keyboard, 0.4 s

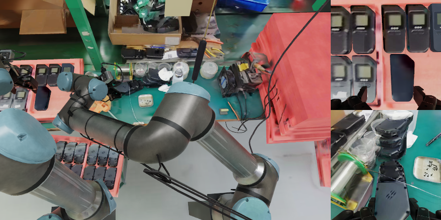R -167 995 517, 55 77 32, 40 10 -91, 57. L -539 869 428, 0 100 0, 100 0 6, 80. Camera 1035, 5 92 38, 100 -5 0

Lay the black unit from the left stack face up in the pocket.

R> a29 r23 s20 k5 j13 x40
